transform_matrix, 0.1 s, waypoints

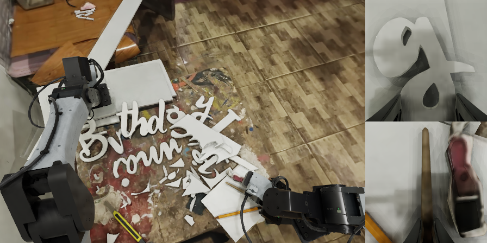R 120 -132 22, 34 29 -89, 65 -76 0, 10. L 587 222 64, 54 -1 -84, -6 -100 -3, 48. Camera 131 88 695, 39 -15 -91, -35 -94 0
right matrix: 0.678 0.650 0.343 0.120 0.582 -0.760 0.291 -0.132 0.450 0.003 -0.893 0.022; gripper: 0.010
left matrix: 0.839 -0.062 0.541 0.587 -0.068 -0.998 -0.010 0.222 0.540 -0.028 -0.841 0.064; gripper: 0.048

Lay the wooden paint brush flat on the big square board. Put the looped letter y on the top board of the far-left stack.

right matrix: 0.673 0.644 0.363 0.122 0.574 -0.765 0.291 -0.131 0.465 0.012 -0.885 0.026; gripper: 0.005
left matrix: 0.844 -0.086 0.529 0.588 -0.077 -0.996 -0.038 0.222 0.531 -0.009 -0.847 0.055; gripper: 0.042
